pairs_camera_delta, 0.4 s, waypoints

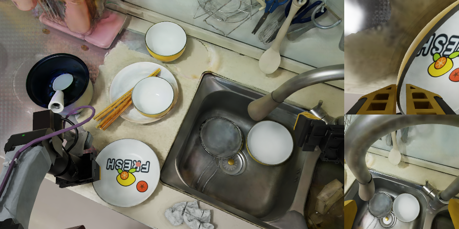R 300 8 545, 3 -58 81, 100 5 -1, 93. L -204 160 757, 32 39 86, 94 -24 -23, 6. Camera 809, 1 -35 -94

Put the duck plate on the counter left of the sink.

R: position x=+0 y=+0 z=+0 | L: position x=-2 y=-2 z=-6 rotation rx=+0.7 ry=+0.0 rz=-0.1 grip=+19
